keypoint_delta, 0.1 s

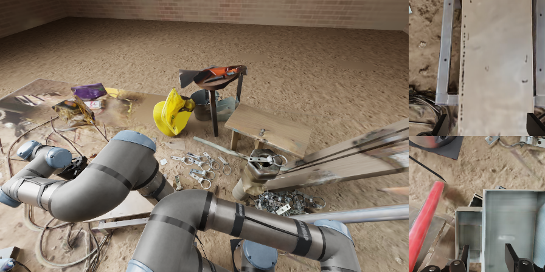R 367 764 -60, 0 100 0, 94 0 35, 44. L -600 789 425, 26 97 5, 17 0 -98, 88. Camera 1090, -2 73 68, 100 3 0

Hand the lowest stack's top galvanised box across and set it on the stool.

R497508499496499500506499501 L500500500500500500499500500
